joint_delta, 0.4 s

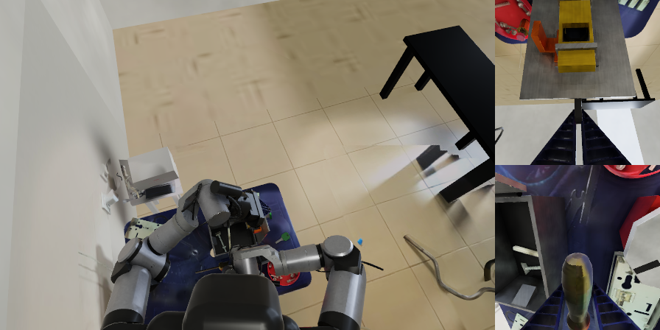R joints -66 -35 84 -118 -39 77 86, 276 -8 81, 27 8 -96, -92 -27 -28, 32. L joints -59 20 -30 -94 58 80 -76, 419 -120 268, 17 -59 -79, 96 28 0, 8. Camera 73 -40 1272, 46 0 -89, 1 -100 1

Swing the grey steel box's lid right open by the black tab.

R497526491532476502495468 L495507491500506493495492
